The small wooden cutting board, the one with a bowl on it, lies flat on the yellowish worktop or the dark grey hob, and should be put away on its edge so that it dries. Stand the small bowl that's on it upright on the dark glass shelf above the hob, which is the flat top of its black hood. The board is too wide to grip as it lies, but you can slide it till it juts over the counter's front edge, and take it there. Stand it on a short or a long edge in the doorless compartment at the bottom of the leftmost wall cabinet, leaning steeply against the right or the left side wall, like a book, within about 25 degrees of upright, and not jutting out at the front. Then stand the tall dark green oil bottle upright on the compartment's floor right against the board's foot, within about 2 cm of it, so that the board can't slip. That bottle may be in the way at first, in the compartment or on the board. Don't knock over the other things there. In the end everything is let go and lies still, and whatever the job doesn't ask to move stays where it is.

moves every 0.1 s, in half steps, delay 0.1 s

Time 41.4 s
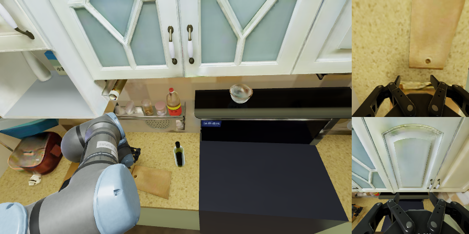C549 R638524333507555583600500492087 L382800401494600502484501401088

L445576424497508488500
L467550449499506492500
L483530469
L492516481
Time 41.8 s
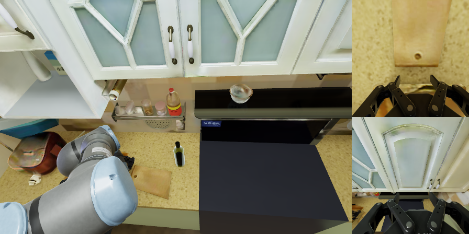C549 R638524333507555583600500492087 L374810392499600500480500402088

L499510488
L501506492
L501504494
L502504496
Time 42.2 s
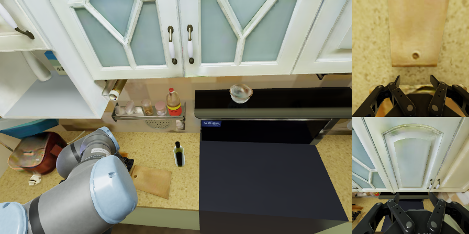C549 R638524333507555583600500492087 L373811390500600501479501402088

L502502496
L502502496
L502502496
L502504496
L502502496
hold
hold
L502502498
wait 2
L502514498
L502526496
L502538496
L503544494
L503548494
L503548494
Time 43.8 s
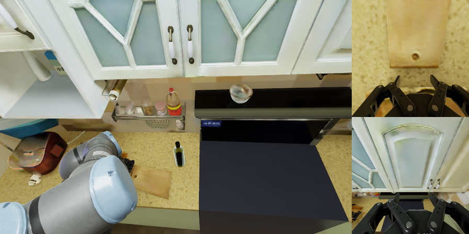C549 R638524333507555583600500492087 L373815390500600501479501402088

L504544496
L504538496
L510526495
L518516494
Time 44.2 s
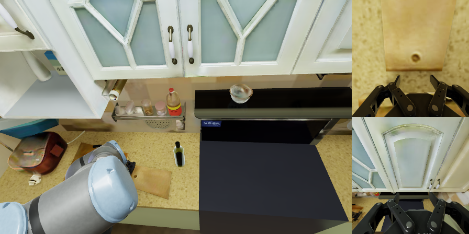C549 R638524333507555583600500492087 L374820389500600501479501402088

L527510490
L535506487
L541504482
L543500484
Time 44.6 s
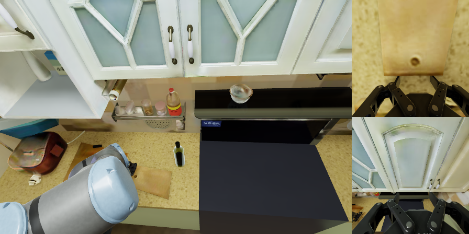C549 R638524333507555583600500492087 L376822388500600500479500402088

L545498484
L545498482
L545498482
L545498482
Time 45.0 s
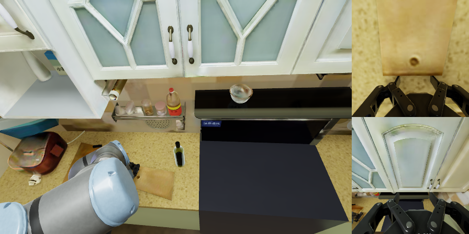C549 R638524333507555583600500492087 L382822386500600500479500402088

L535498487
L535498487
L537498485
L539498485
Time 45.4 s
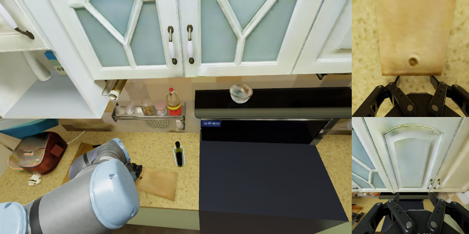C549 R638524333507555583600500492087 L386822384500600500479500402088

L543498482
L545500482
L545500482
L545500482
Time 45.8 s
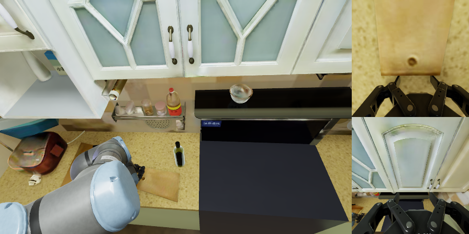C549 R638524333507555583600500492087 L391822381500600500479500402088

L545498482
L535498487
L535498487
L535498485
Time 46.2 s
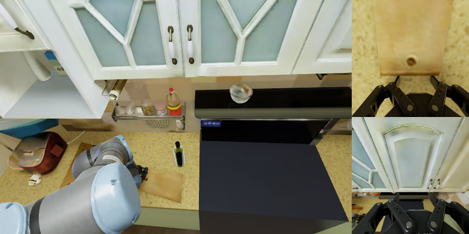C549 R638524333507555583600500492087 L396822379500600500479500402088

L539498485
L543498482
L545500482
L545500482
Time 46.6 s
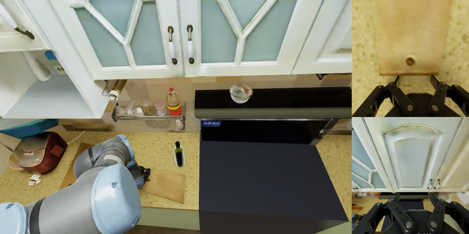C549 R638524333507555583600500492087 L401822377500600500479500402088

L545500482
L545498482
L535498487
L535498487
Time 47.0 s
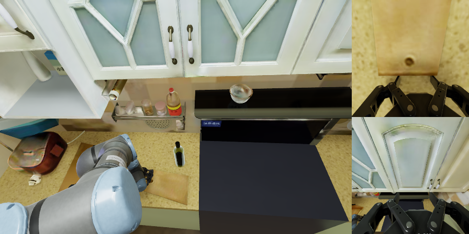C549 R638524333507555583600500492087 L406822375500600500479500402088

L537498487
L539500485
L543500482
L545500482
